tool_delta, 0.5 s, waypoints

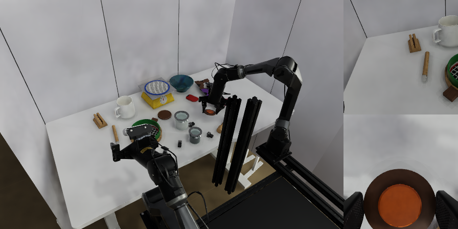R 192 783 928, -13 99 9, 99 13 0, 61. L -148 605 554, -56 37 74, 83 20 52, 100. Camera 848, 0 66 75, 100 0 0

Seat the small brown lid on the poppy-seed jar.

R481480474507475528494 L571493536507521534495
